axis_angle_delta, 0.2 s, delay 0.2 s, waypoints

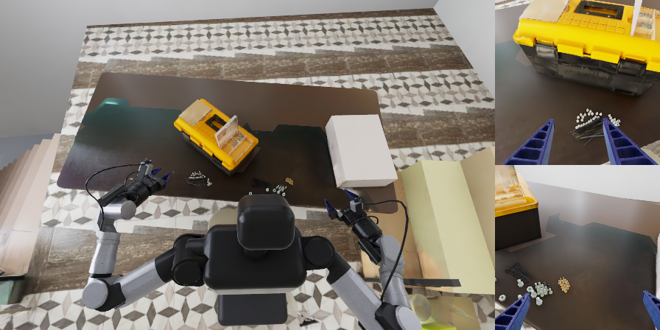R 245 -390 302, 87 37 -32, 39 -92 1, 103. L 366 384 338, 77 -36 -53, -43 -90 1, 47. Camera -43 35 1336, 40 -2 -92, -3 -100 1

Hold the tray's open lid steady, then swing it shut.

right position: 1.2 7.5 -7.8; rotation: -0.39 0.79 0.47 8.4
left position: 6.1 -8.0 -0.9; rotation: -0.66 -0.41 -0.63 10.2; gripper: 4.2
